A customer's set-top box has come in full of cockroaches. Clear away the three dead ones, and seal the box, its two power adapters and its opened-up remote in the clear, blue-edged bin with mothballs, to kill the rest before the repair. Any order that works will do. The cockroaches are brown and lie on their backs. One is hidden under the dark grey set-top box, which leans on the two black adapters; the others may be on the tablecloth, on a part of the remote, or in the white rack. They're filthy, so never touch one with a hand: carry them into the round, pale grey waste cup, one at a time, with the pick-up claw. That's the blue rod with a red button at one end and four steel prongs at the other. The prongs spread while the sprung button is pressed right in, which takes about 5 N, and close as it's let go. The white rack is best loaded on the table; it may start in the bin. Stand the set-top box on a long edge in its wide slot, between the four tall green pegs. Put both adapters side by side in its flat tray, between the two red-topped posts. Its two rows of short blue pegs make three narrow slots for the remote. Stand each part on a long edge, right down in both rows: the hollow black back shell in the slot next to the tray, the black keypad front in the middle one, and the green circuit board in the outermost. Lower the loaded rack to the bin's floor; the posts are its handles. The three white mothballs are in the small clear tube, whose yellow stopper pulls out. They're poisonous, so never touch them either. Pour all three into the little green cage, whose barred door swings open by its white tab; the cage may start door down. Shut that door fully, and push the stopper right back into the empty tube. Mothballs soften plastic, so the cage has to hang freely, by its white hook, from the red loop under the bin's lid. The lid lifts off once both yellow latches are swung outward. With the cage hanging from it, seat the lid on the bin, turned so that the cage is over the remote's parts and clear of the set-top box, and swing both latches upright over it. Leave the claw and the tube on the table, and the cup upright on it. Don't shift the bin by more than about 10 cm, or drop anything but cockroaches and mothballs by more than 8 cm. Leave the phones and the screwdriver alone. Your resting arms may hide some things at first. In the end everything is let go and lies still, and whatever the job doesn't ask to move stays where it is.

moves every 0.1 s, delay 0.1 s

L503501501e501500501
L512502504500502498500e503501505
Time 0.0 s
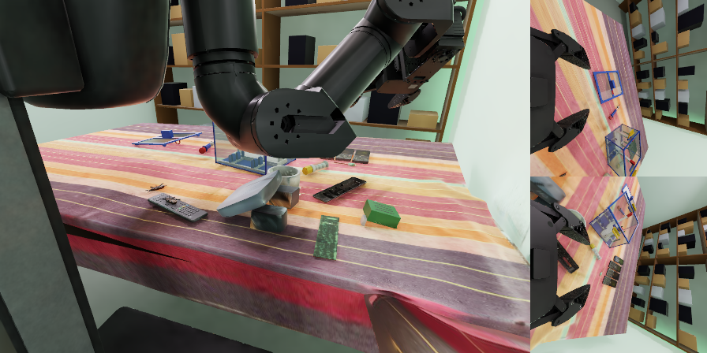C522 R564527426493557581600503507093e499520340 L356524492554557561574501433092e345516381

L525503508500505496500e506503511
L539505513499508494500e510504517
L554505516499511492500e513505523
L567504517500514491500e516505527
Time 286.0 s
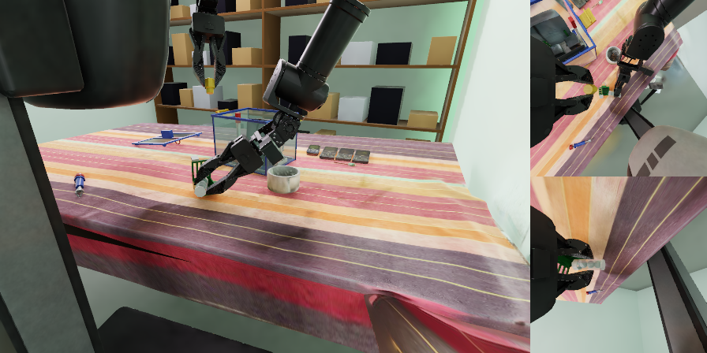C522 R459572404419557486443418496026e542457398 L465514435504593463406491467024e382424456

R500499503497500500490
R500499503497500500490
R501499502497500499490
R500499502496500499490
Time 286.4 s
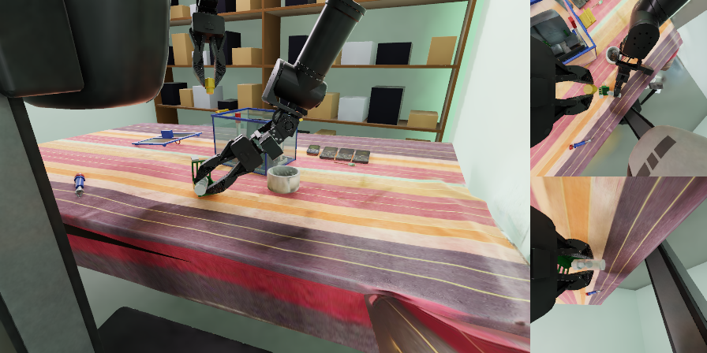C522 R459572404420557483442418500026e541457400 L465514435504593463406491467024e382424456

R500499503496500500490
R500499504496500500490
R501499503496501499490
R500499502494500499490
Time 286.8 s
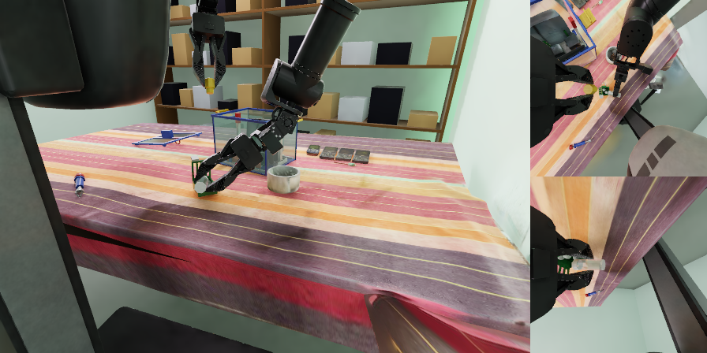C522 R459571405420556480442419505026e538456402 L465514435504593463406491467024e382424456

R500498502493500499490
R500498504492500499490
R500497503490500499490
R500498505487500498490
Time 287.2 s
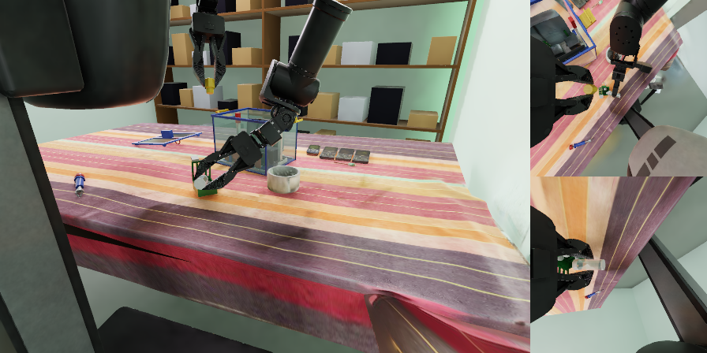C522 R459570405421555473441421515026e534457406 L465514435504593463406491467024e382424456

R500497505484500498490
R501500504491500498490
R502504502
R502497499
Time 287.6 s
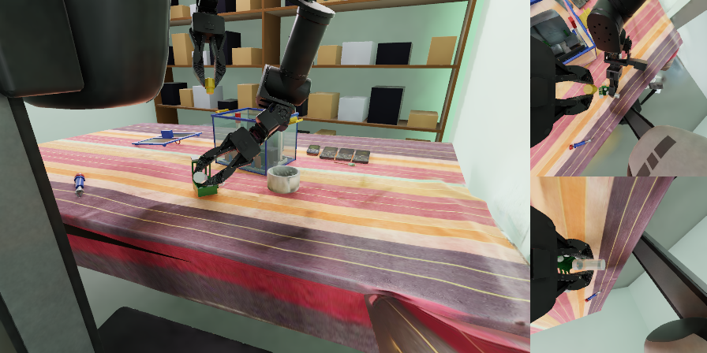C522 R458568407422551465439425526026e526459411 L465514435504593463406491467024e382424456

R501489499
R501485501
R501486501
R501487501
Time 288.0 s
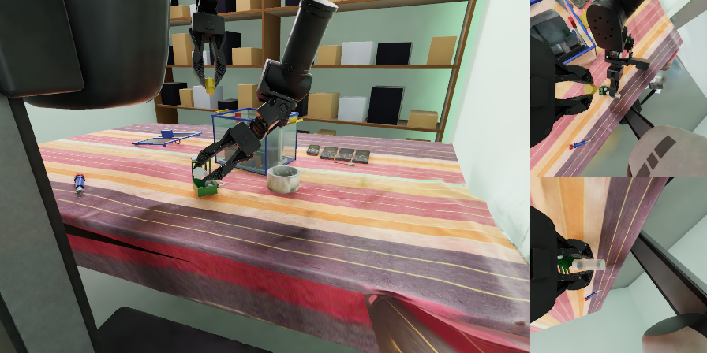C522 R458564406422552465439425527026e528455411 L465514435504593463406491467024e382424456

R501486500e509491494
R501485500e509490494
R499485502
R500492502
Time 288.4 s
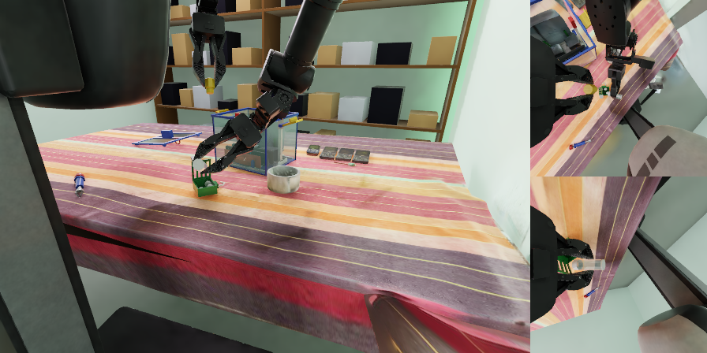C522 R459559406422552465439426527026e531452409 L465514435504593463406491467024e382424456

R500497501
R500500500
hold
hold
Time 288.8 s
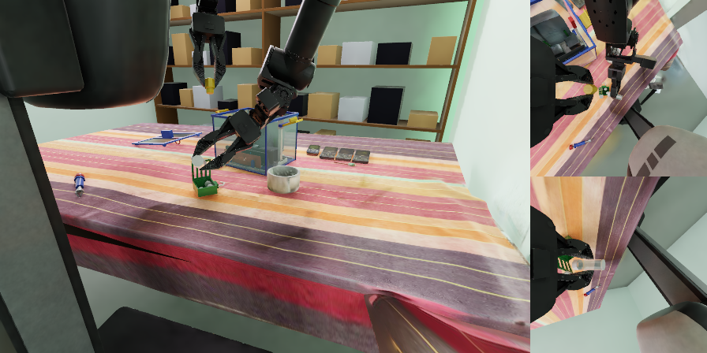C522 R458558406422552465439426527026e532450409 L465514435504593463406491467024e382424456

hold
R501497505508500502490
R502493508516500503490
R502489508518500503490
R501488508518500503490
R501488509518500504490
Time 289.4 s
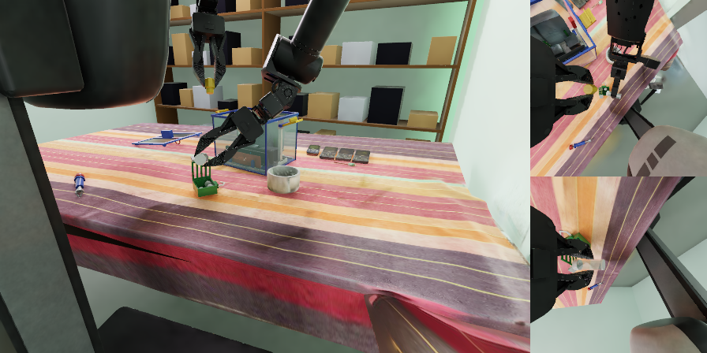C522 R459556409420555476441420510026e539446402 L465514435504593463406491467024e382424456

R501488508518500504490
R501489508519500503490
R501489508519500503490
R501489508518500503490
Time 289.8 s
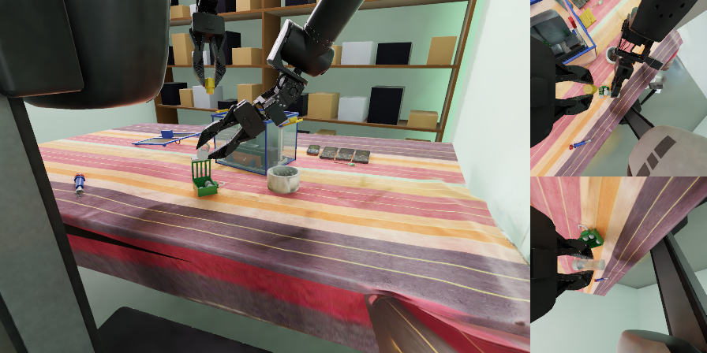C522 R460552413418556491445417487026e548443391 L465514435504593463406491467024e382424456

R502490507518500503490
R502490507518500503490
R502491507518500503490
R501491507518500503490
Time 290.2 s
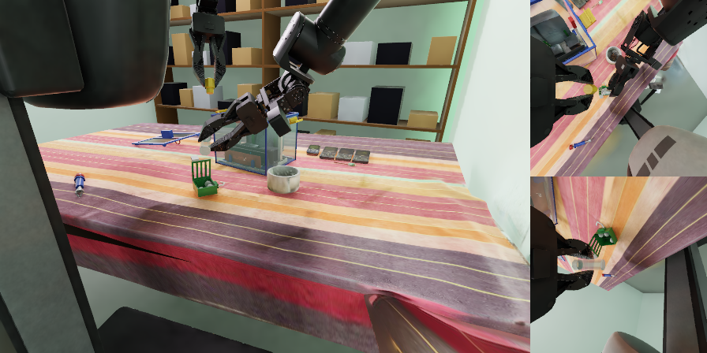C522 R461548417415553505449422465026e554444379 L465514435504593463406491467024e382424456

R502491507517500503490
R502492505517500504490
R502492506518500504490
R501493505517500503490
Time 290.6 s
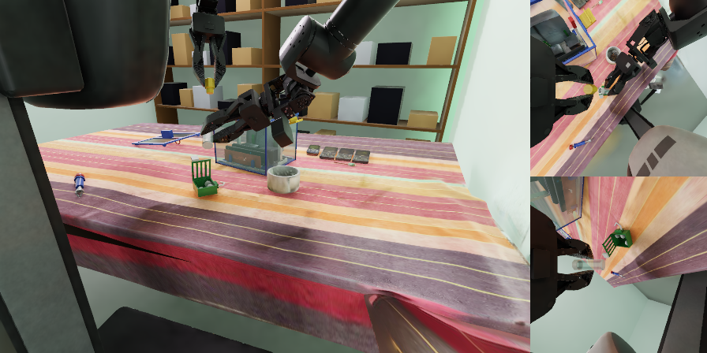C522 R462544421413546518452432445026e557447370 L465514435504593463406491467024e382424456

R501492505517500503490
R502492505517500503490
R503493506517500503490
R503493507518500503490
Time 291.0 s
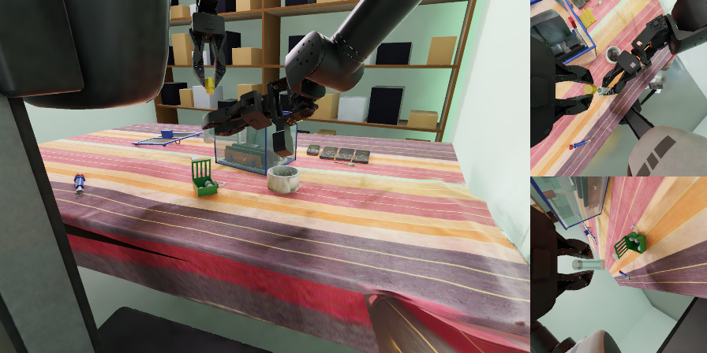C522 R462540424411535529456446428026e559452364 L465514435504593463406491467024e382424456

R503494507518500503490
R503495507517500502490
R502495506517500502490
R501497503510500502490
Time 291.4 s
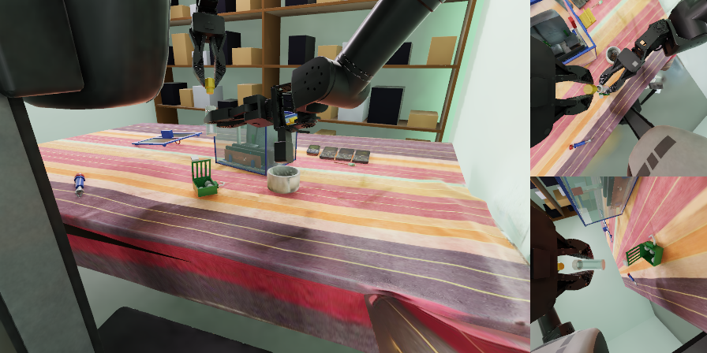C522 R463536428410522536458466416026e558457363 L465514435504593463406491467024e382424456

R500503499
hold
hold
hold
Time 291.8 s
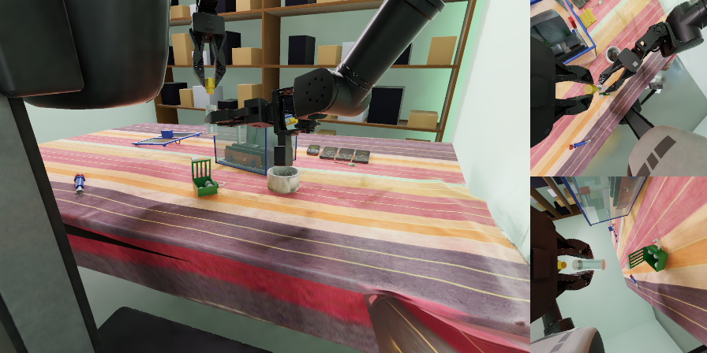C522 R463536428409519538458469415026e558459364 L465514435504593463406491467024e382424456

hold
L501502499
L501504498
L501506498
L500507497500501501490
L500507497
L500506497
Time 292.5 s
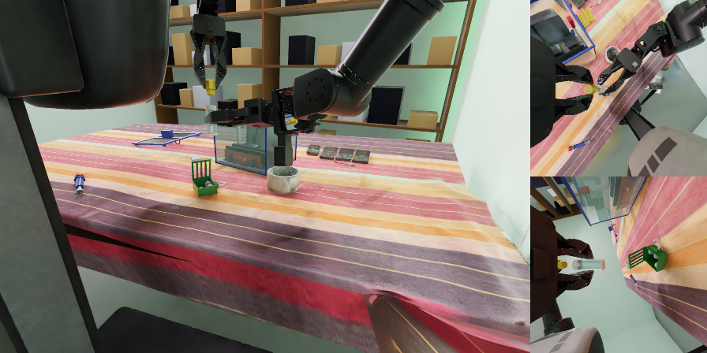C522 R463536428409519538458469415026e558459364 L466516434504593463406491467024e383425456

L500506498
L499507498
L499507498501500501490
L499507497
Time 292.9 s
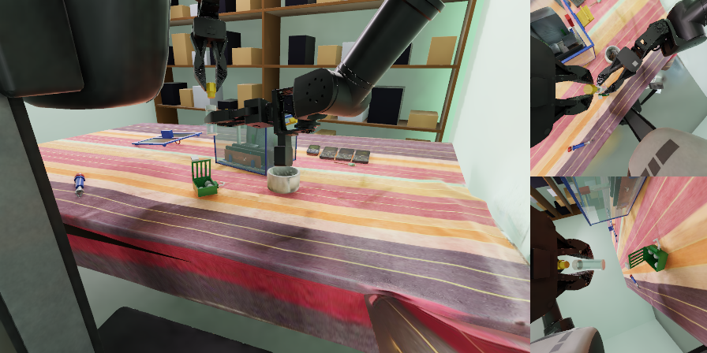C522 R463536428409519538458469415026e558459364 L466517434504593464406491467023e383425456

L500507496e502510503
L500507497e501511503
L500504495
L500502498
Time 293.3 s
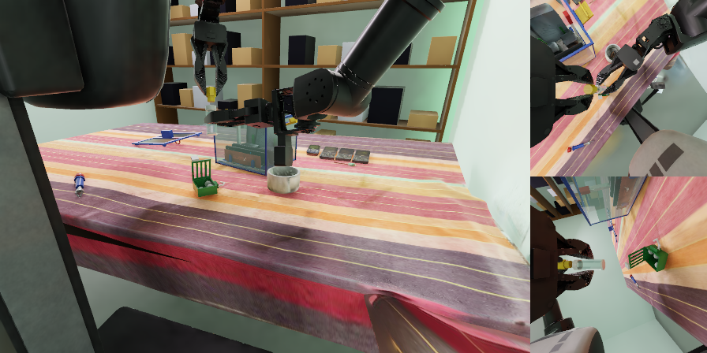C522 R463536428409519538458469415026e558459364 L466520433503593464406490467023e384428457

hold
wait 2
L500503499
L500505498
L499505498
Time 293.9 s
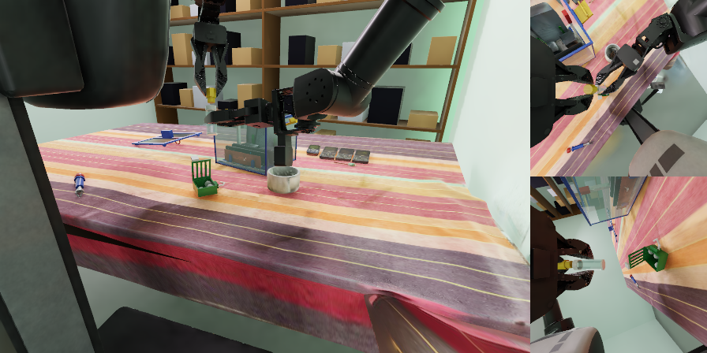C522 R463536428409519538458469415026e558459364 L466520433503593464406491467023e384428457

L499505498
L499506498
L499506498
L499505497
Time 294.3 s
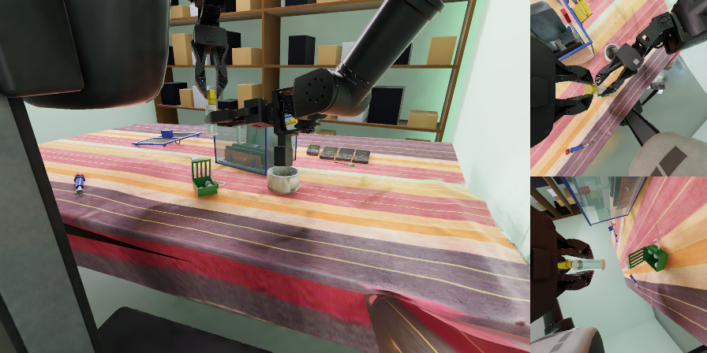C522 R463536428409519538458469415026e558459364 L466522432504593464406491467023e384429457

L499506497
L499506497e500509502
L498506497e500510502
R500497501 L498506496
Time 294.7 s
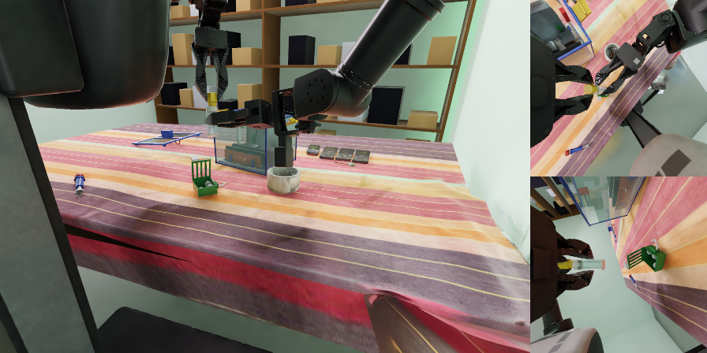C522 R463537428410520537458469415026e558459364 L467523432504594465406491467023e385430457

R500496501 L498506496
R499496502 L498507496
R499495502 L498508496
R499494503 L498508496
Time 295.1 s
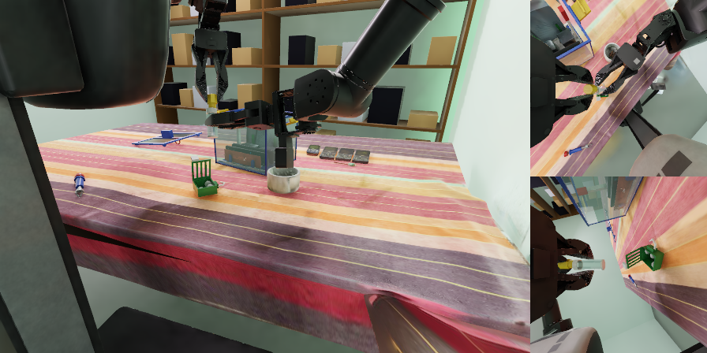C522 R464537427410521537458469415026e558459364 L467524432504593464406491467023e384432458

R499494503 L497507496
R498493503 L497506497
R498492503 L497506497
R498492503 L497505497
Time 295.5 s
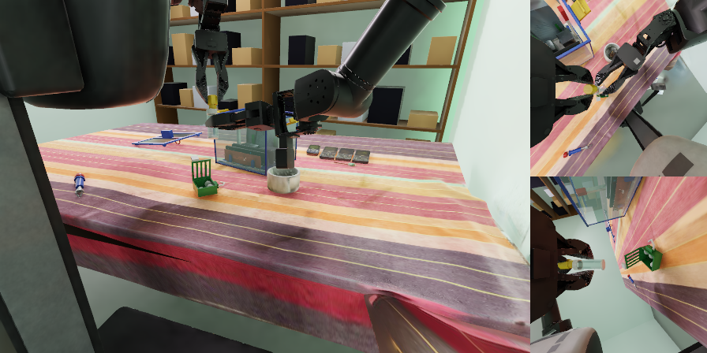C522 R464538427410521537458469415026e558459364 L467524432504593465406492467023e384432458

R498492503 L497505497
R498492503 L497505497
R498492503 L497505497
R498492503 L497505497
R498493503 L497505497
R498493503 L497505497
R498493503 L497505497
R498494503 L497506497
R498494503 L497506497
R498494503 L497505497
R498494503 L497505497
R498494503 L497506497
R498494503 L497506497
R499494503 L497505497
R499495502 L497506496
R499495502 L496506496
R499495502 L496506497
R499495502 L496506497
R499496502 L496506496
R499496502 L496506496
R499496502 L496506496
R499496502 L496506496
R499496502 L496506496
R499496502 L496506496
R499496501 L496506496
R499497501 L496506496
R499497501 L496507496
R499497501 L496507496
R499497501 L496507496
R499497501 L496507496
R499497501 L496507496
R499497501 L496507496
R499497501 L496507496
R499497501 L496503497
R499497501 L496500499
R499498501 L496497500
L496497500
R500502499 L496496501
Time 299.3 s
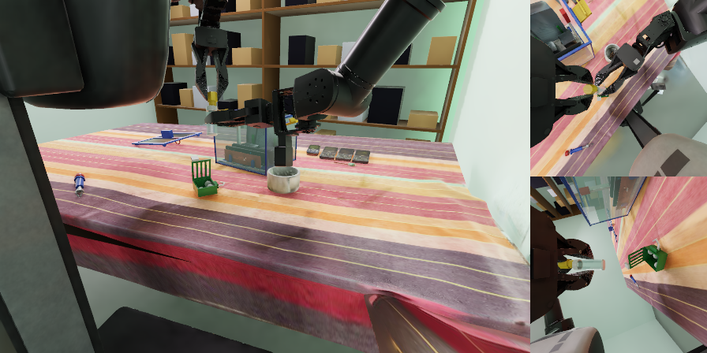C522 R463535428409519538458470415026e558459364 L467522432504594465406491467023e384431458

R501504498 L497496501
R502507497 L498498500
R503509497 L498501499
R503510496498500498490 L498503499
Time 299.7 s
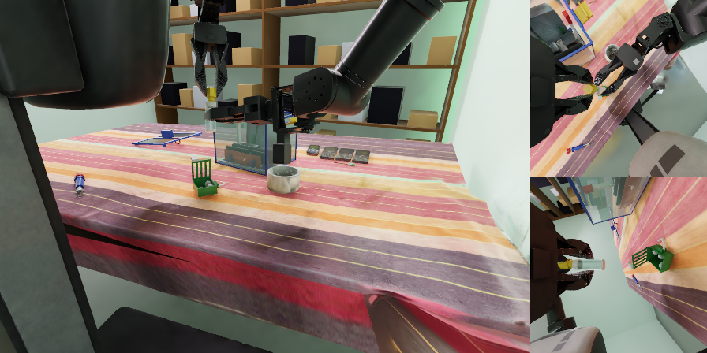C522 R463533429409518538458470414026e558459364 L466520433504593465406491467023e383430457

R503511496498500498490 L498503499
R503511496498500498490 L498503498
R503511496497500498490 L499503498
R503511496497500498490 L499503498
R503511496497500498490 L498503498
R503511495497500498490 L498503498
R503511495497500498490 L498503498
R503511495497500498490 L498503498
R503511495497500498490 L498503498
R503511495497500498490 L498504498
R502511495498500498490 L498504498
R502510496 L498503498
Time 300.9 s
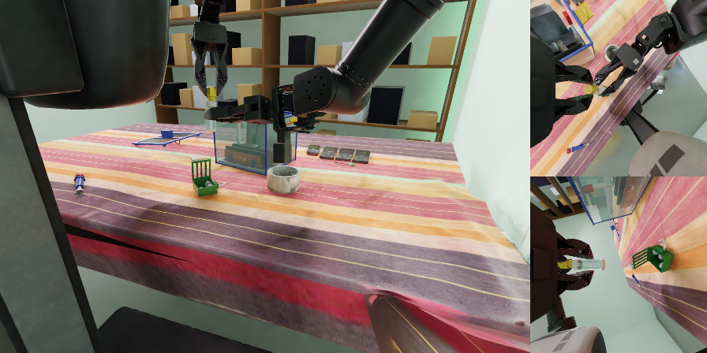C522 R463533429409518537459471414026e558459364 L466520433504593464406491467023e383430457

R502509496 L498503498
R503509496 L499503498
R503509496 L499503499
R503509496 L499503499
R502509497 L498503498
R502509497 L498503498
R502508497 L498502499
R503508497 L499502499
R503508497 L499502499
R503508497 L499502499
R502508497 L499502499
R502508497 L499502499
R502506498
R502506498
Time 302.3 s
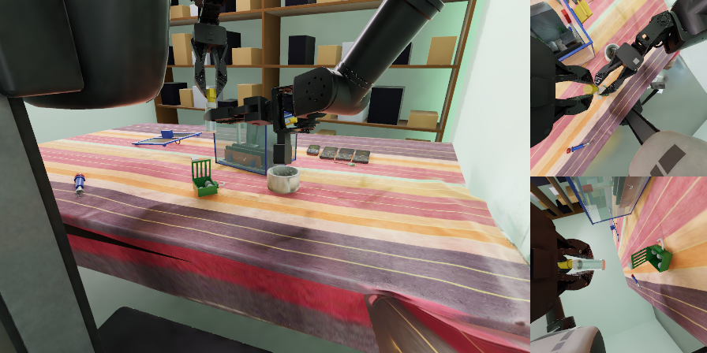C522 R463534429409518537459471414026e558459364 L466521433503593464406491467024e383430457

R502506498
R502506498
R502506498
R502506498
R502505499
R501504499
R501502499
R501502499
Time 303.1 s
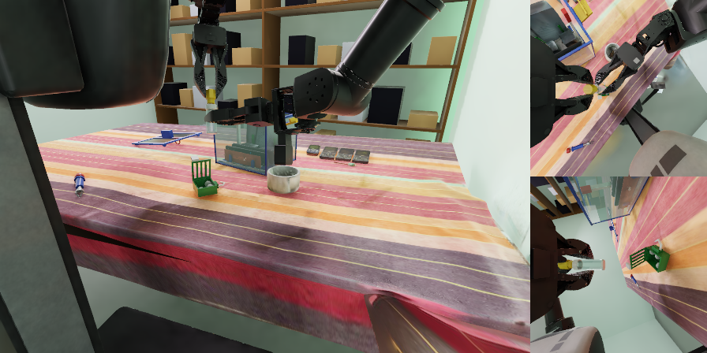C522 R463535428409519537458470414026e558459364 L466521433503593464406490467024e384430457

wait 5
L500501499
hold
L500502499
L500502499
L500502499
L500502499
L500503499
L499503499
L499502500
L499502500e499507502
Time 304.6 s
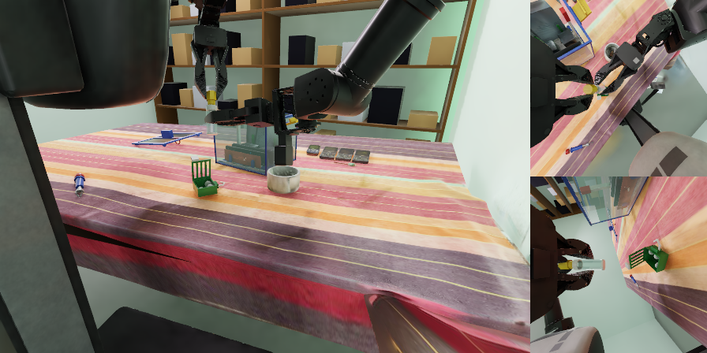C522 R463535428409519537458470414026e558459364 L466522432503593464406491467024e384431458

L499502500e499508502
L500501498
L500501499
hold
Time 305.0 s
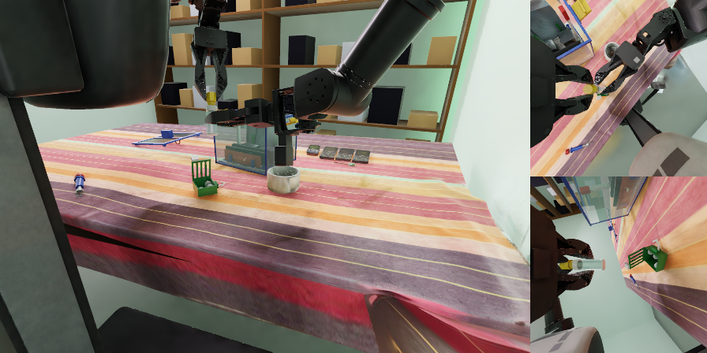C522 R463536428409520537458470414026e558459364 L466523432503593464406490467024e384433458

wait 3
L499502499
L499504499
L499504499
L499504499
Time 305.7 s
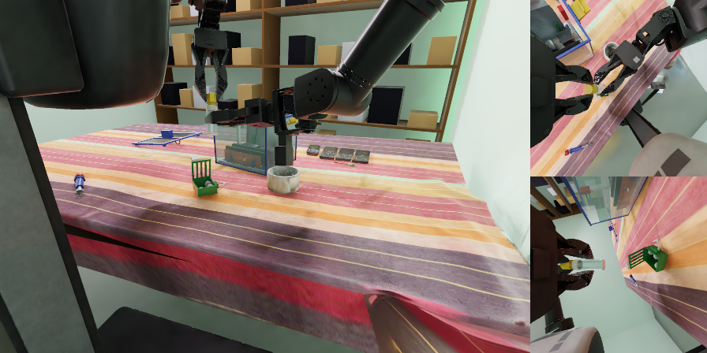C522 R463536428409520537458470414026e558459364 L466523431503593464406491467024e384433458

L499505499
L499505499
L499505498
L499505498
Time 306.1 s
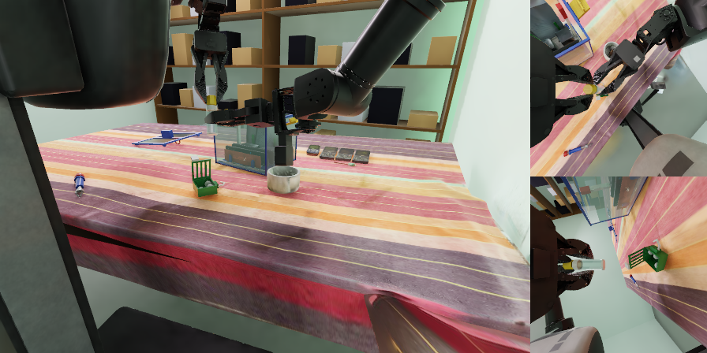C522 R463536428409520537458470414026e558459364 L466525431503593464406491467024e384434458

L499505498
L499504499
R499498501 L499503499e500506501
R499498501 L499501500e500505501
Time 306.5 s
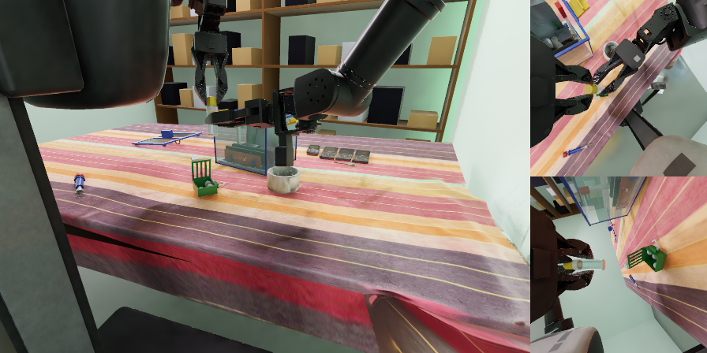C522 R463536428409520537458470414026e558459364 L466526431503593464406491467024e384434458

R499498501 L499498501
R499497501 L499498501
R499498501
R499498501
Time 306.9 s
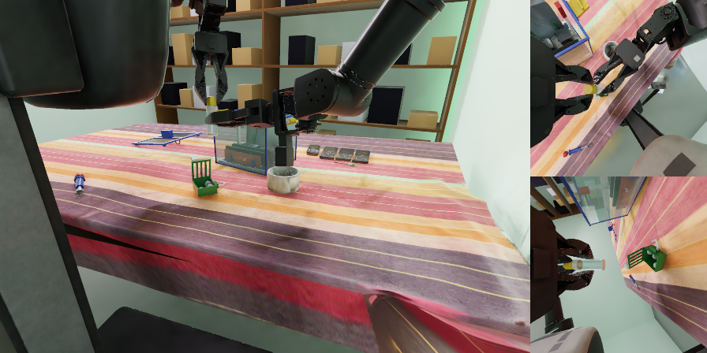C522 R463536428409520537458470414026e558459364 L466525431503593464406491467024e384435458

R499498501
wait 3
L499500500501499501517
L499500500501499501517
L500501500500500500515
R501503499 L501500499500501500507
R501503499
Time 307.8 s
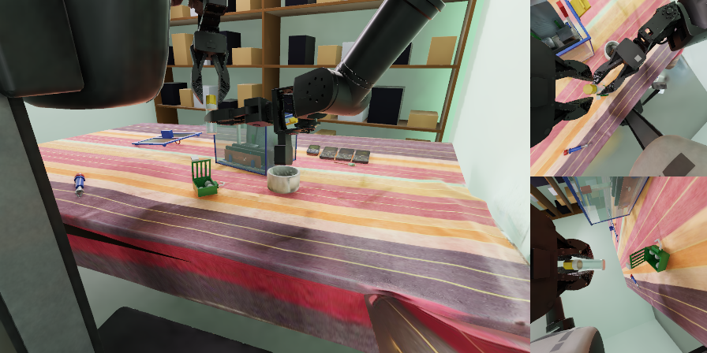C522 R463535428409519537458470414026e558459364 L466525431503593465406490466039e384435458

R501502499
R500502499
R500502499
R500502499 L500494502
R500502499 L500489504
R500502499 L501485505
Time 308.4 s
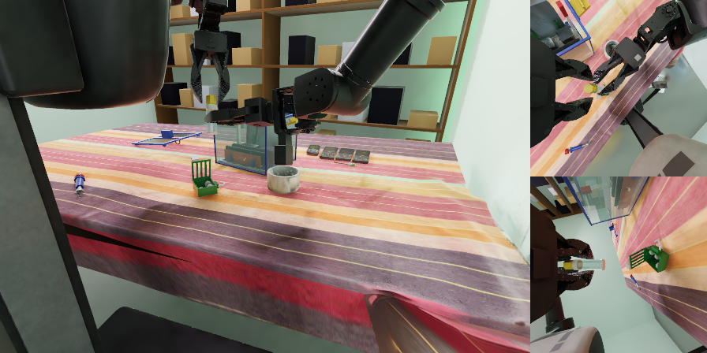C522 R463535428409519537458470414026e558459364 L465524431502594465406489467040e384434458

R500502499 L501485505
L501485506
L501485506
L502484506
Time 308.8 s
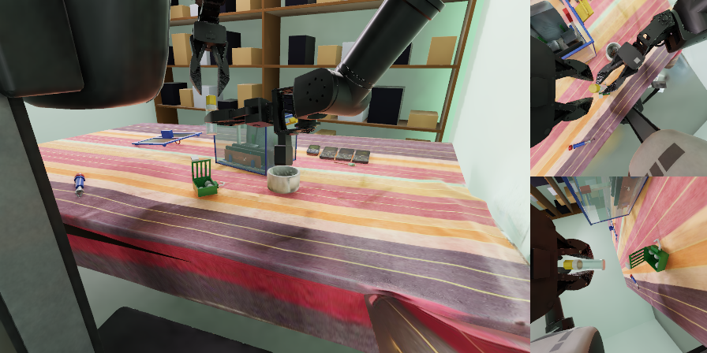C522 R463535428409519537458470414026e558459364 L465519433501594465406489467040e383432458

L502488504
L502494502
L501498500
hold
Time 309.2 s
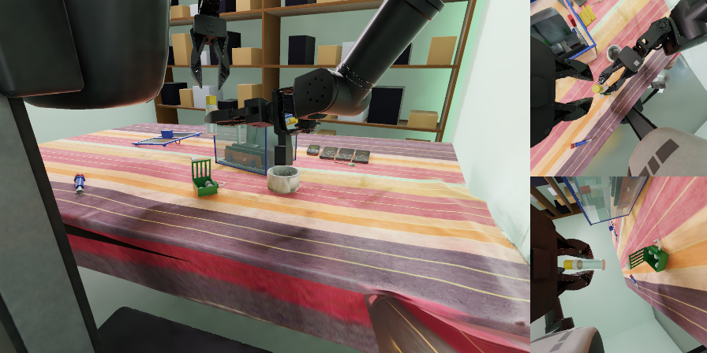C522 R463535428409519537458470414026e558459364 L466516435502594465406490467040e382430458

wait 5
R501502503497503500490e500498500
R504508511491510498490e501493501
R509515516484517496490e502485503
R514525511477521493490e502479504
R519536496470523490490e502475503
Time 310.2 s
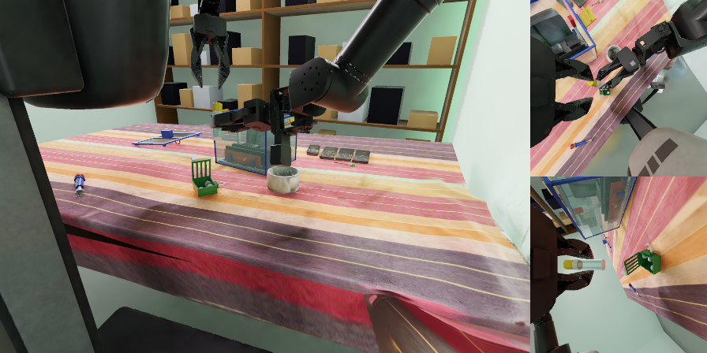C522 R468544434422536551438456435026e558454365 L466516435502594465406490467040e382430458

R522539475467522488490e502473500
R522536455467519487490e501473499
R519529444469515487490e501475497
R513518446475510490490e500480497
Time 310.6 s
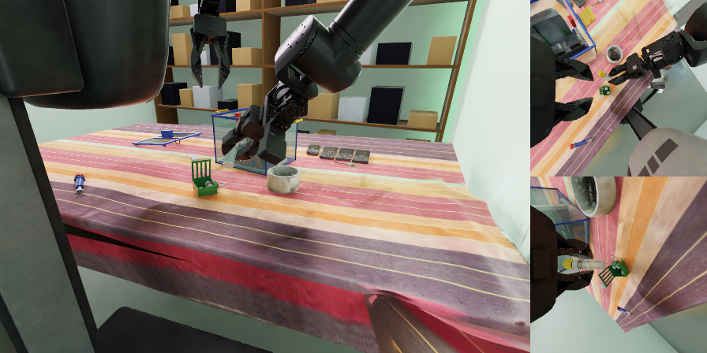C522 R478561417448573544415451481026e559445365 L466516435502594465406490467040e382430458

R506507465485505494490e500487498
R502501486495501498490e500494499
R500498499
R499498501
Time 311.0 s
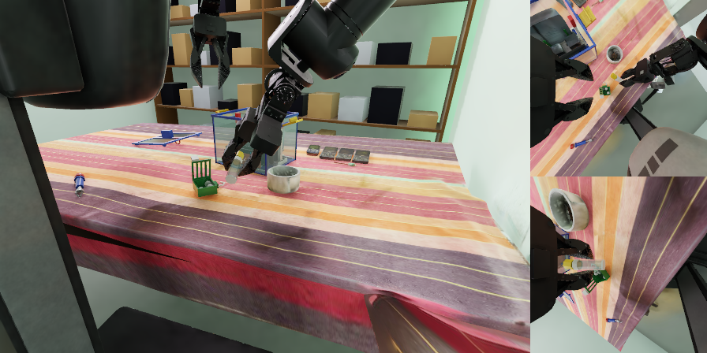C522 R480563408453581535412453491026e559441364 L466516435502594465406490467040e382430458

R499498502
R499498502
R499498502
R499498502
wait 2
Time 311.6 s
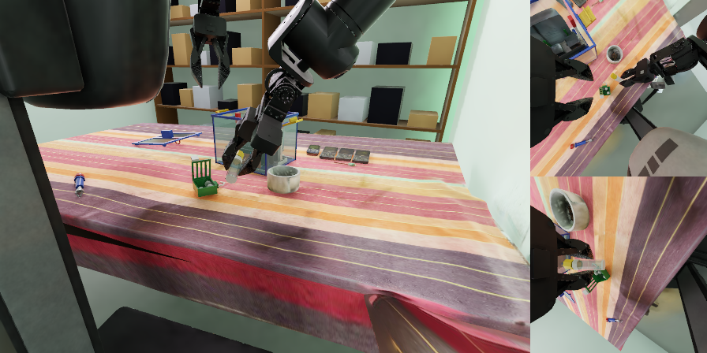C522 R480563408453581536412453491026e558441365 L466516435502594465406490467040e382430458

R504504499498500497490e499500505
R513516495493501491490e497500515
R523528489488500485490e493501528
R529534484484499481490e489503538
R528531481482498478490e485507544
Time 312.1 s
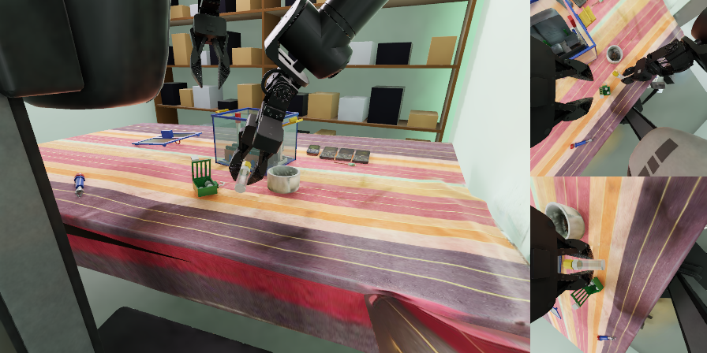C522 R487571405468591525406467497026e556441372 L466516435502594465406490467040e382430458

R521524480482497479490e482510544
R511516482484495482490e481512540
R504509485488495486490e483512531
R498504491493497492490e489509519
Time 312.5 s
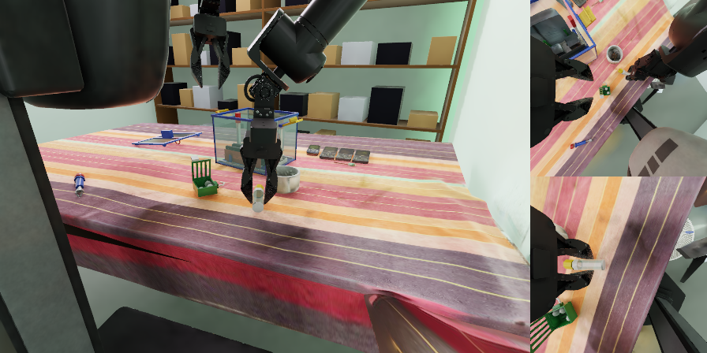C522 R496579397495600501400496497026e550444388 L466516435502594465406490467040e382430458

R498502495497498497490e495505508
hold
hold
hold
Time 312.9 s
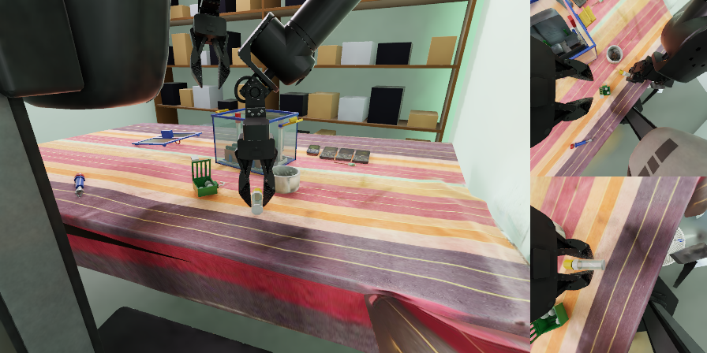C522 R496580395500600497400500495026e547446392 L466516435502594465406490467040e382430458

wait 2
R500501500
R500503500
R500503500
R500503501
R499502501500501501519
R499501501500501501519
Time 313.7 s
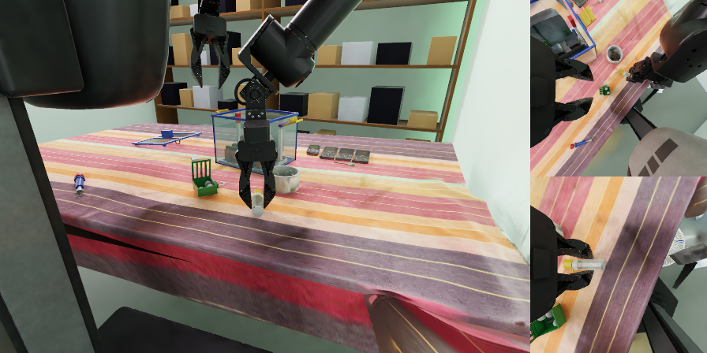C522 R496581395501600497400500494026e547447392 L466516435502594465406490467040e382430458

R500501501500501500516
R500500500500500500507
hold
hold
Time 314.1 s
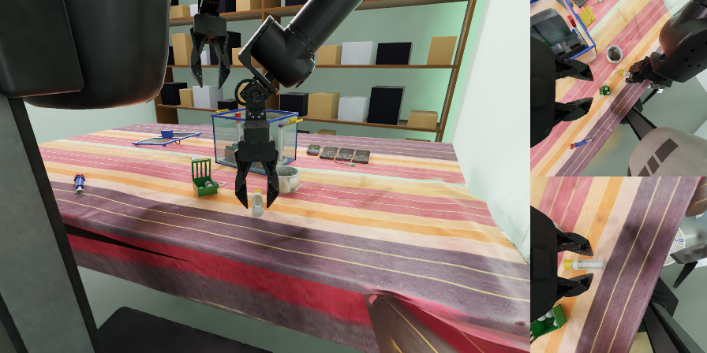C522 R496581395500600497400500495043e547447392 L466516435502594465406490467040e382430458

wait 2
R500494500
R500488501
R500485501
R501487501
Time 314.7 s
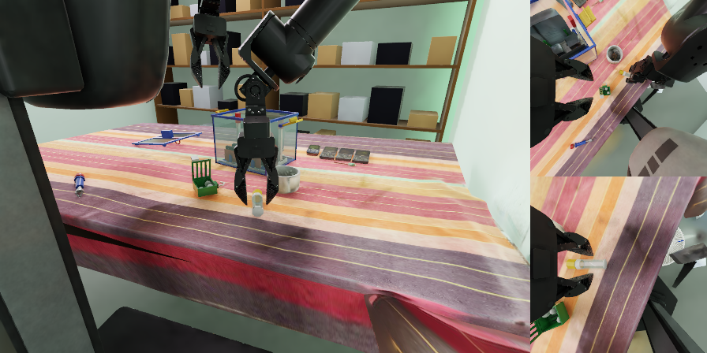C522 R495579395500600497400500494043e548445391 L466516435502594465406490467040e382430458

R501487500500501500536
R501485500500501500536
R500484500500500500528
R500490500500500500511
